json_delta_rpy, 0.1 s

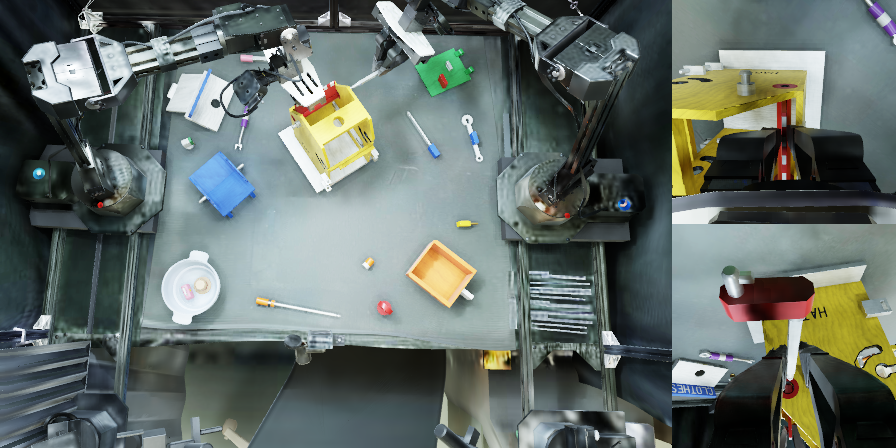R 242 -96 142, -37 35 -86, -83 -54 14, 6. L 150 53 179, -13 -6 -99, 82 56 -14, 3. Camera -267 -11 1064, 19 0 -98, 2 -100 1

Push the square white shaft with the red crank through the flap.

{"right": {"position": {"x": -0.4, "y": 3.2, "z": 1.2}, "rotation": {"roll": -0.2, "pitch": 0.2, "yaw": 0.1}, "grip": 0.00}, "left": {"grip": 0.00}}
